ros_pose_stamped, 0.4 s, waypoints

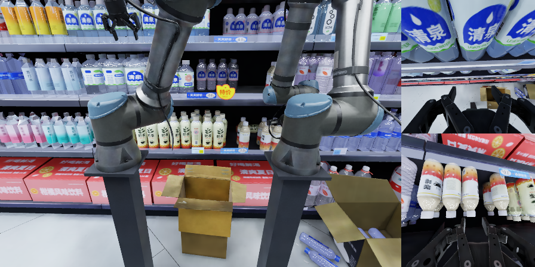R 428 -362 193, 88 24 -41, -26 97 1, 46. L 371 358 604, 45 -2 -89, -2 -100 2, 88. Camera -575 -2 561, 92 3 -40, 3 -100 0
right_pose: {position: {x: 0.4278, y: -0.3617, z: 0.1932}, orientation: {x: -0.107, y: 0.832, z: 0.074, w: 0.539}}
right_gripper: {position: 0.0464}
left_pose: {position: {x: 0.3713, y: 0.3582, z: 0.6043}, orientation: {x: 0.973, y: -0.006, z: 0.231, w: 0.011}}
left_gripper: {position: 0.0876}

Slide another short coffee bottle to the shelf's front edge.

right_pose: {position: {x: 0.4279, y: -0.3678, z: 0.1928}, orientation: {x: -0.107, y: 0.831, z: 0.073, w: 0.541}}
right_gripper: {position: 0.0469}
